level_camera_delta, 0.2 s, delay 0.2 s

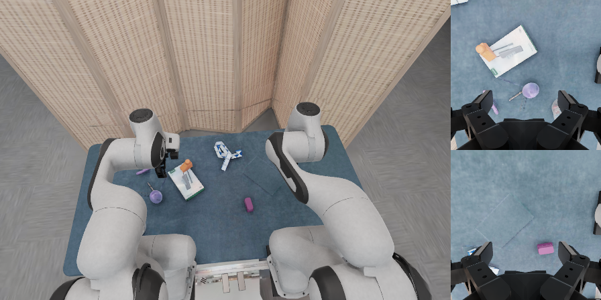R 239 870 495, 0 100 2, 6 2 -100, 85. L -261 869 472, -1 100 2, 7 2 -100, 85. Camera 1190, -1 85 53, 100 1 0

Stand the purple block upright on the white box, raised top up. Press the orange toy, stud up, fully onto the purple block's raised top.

R480535497491520489487 L504528520500490500485
